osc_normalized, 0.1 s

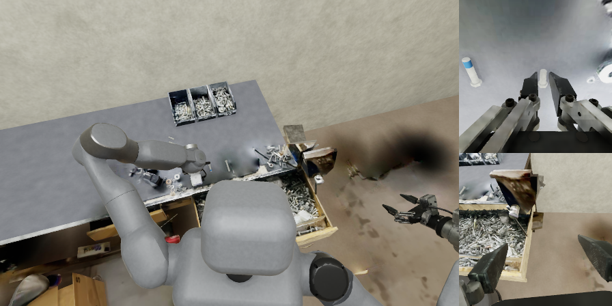R 304 -565 233, 69 41 -59, 51 -86 0, 88. L 482 216 12, 32 11 -94, -34 94 0, 15. Camera -120 31 1181, 52 1 -85, 6 -100 2

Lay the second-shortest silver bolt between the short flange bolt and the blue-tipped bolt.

[0.000, 0.000, 0.000, 0.000, 0.000, 0.000, -1.00, -0.003, 0.001, -0.002, 0.000, 0.000, 0.000, 0.54]
